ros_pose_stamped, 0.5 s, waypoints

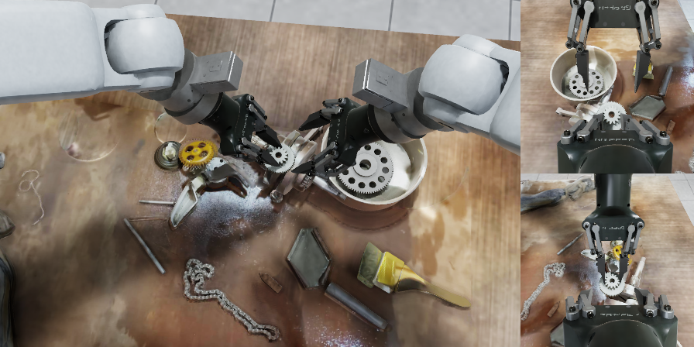R 450 -13 210, 0 57 -82, 100 0 0, 66. L 450 20 176, 0 -58 -82, -100 0 1, 27. Camera 99 -18 1032, 35 6 -94, 18 -98 0
right_pose: {position: {x: 0.4503, y: -0.0127, z: 0.2099}, orientation: {x: -0.673, y: -0.676, z: -0.213, w: 0.212}}
right_gripper: {position: 0.0660}
left_pose: {position: {x: 0.4502, y: 0.0195, z: 0.1756}, orientation: {x: 0.676, y: -0.672, z: 0.212, w: 0.215}}
left_gripper: {position: 0.0270}

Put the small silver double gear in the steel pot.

right_pose: {position: {x: 0.4483, y: 0.0121, z: 0.1661}, orientation: {x: -0.673, y: -0.676, z: -0.213, w: 0.212}}
right_gripper: {position: 0.0664}
left_pose: {position: {x: 0.4504, y: 0.0196, z: 0.1756}, orientation: {x: 0.676, y: -0.672, z: 0.212, w: 0.214}}
left_gripper: {position: 0.0000}
